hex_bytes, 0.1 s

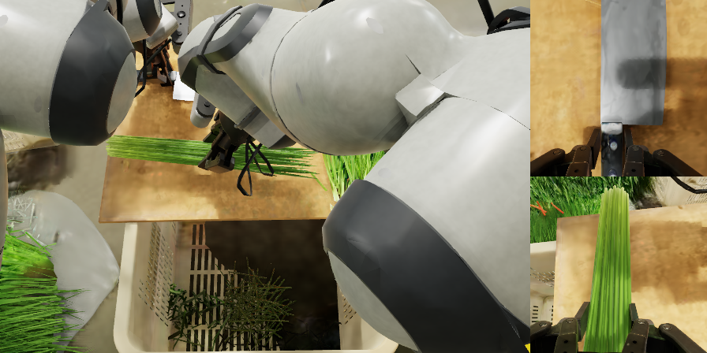R -86 790 463, -50 86 2, 10 3 99, 45. L -186 847 678, 14 99 4, 0 4 -100, 29. Camera 863, 1 88 47, 100 -2 0

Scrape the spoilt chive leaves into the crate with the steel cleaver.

7C37FD867800800800F1A800800800800800800FFF
